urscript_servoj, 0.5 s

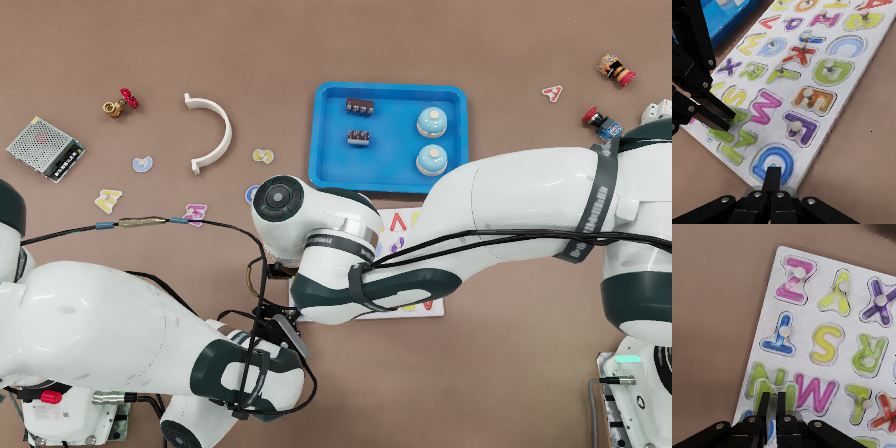R joints 75 38 0 -100 -1 137 57, 165 115 52, 0 -2 -100, 33 -94 2, 9. L joints -105 18 10 -154 107 139 -139, 90 132 22, 62 -36 -70, -74 -57 -36, 0. Camera -110 23 1043, 35 3 -93, 1 -100 -3
servoj([1.3011, 0.6548, 0.0031, -1.7468, -0.0096, 2.3922, 0.9877]) # right
rq_move(230) # right
servoj([-1.8323, 0.3062, 0.1682, -2.6888, 1.8683, 2.4195, -2.4262]) # left
rq_move(254) # left

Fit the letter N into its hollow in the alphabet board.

servoj([1.3210, 0.6990, -0.0214, -1.7299, 0.0196, 2.4331, 1.1125]) # right
rq_move(254) # right
servoj([-1.8287, 0.3470, 0.1643, -2.6743, 1.8706, 2.4343, -2.4340]) # left
